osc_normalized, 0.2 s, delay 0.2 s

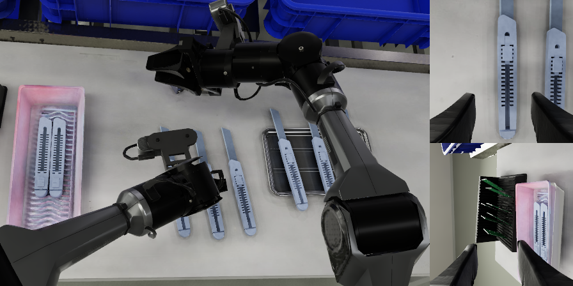R 440 -71 246, 27 86 -44, 4 -46 -89, 31. L 299 -108 78, 32 -4 -95, 11 -99 8, 47. Camera 5 0 875, 43 -20 -88, -10 -98 18

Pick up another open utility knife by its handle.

[0.000, 0.000, 0.000, 0.000, 0.000, 0.000, 0.38, 0.003, -0.001, -0.001, 0.000, 0.000, 0.000, 0.05]
